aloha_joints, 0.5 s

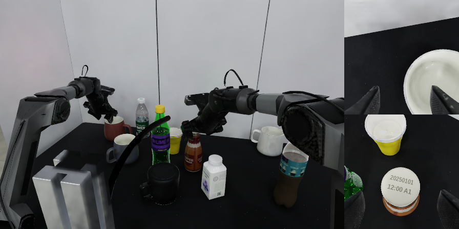R joints 36 108 -87 -1 34 1, 426 -28 149, 53 35 -77, 55 -84 0, 74. L joints 7 129 -119 2 51 13, 577 382 96, 52 10 -85, -8 -98 -16, 51. Camera -242 -90 512, 89 19 -41, 21 -98 0
[0.121, 2.247, -2.072, 0.039, 0.882, 0.233, 0.51, 0.624, 1.876, -1.513, -0.024, 0.591, 0.016, 0.74]

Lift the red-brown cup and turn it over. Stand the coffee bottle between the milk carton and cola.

[0.115, 2.331, -2.136, 0.045, 0.842, 0.225, 0.46, 0.623, 1.962, -1.553, -0.024, 0.544, 0.020, 0.71]
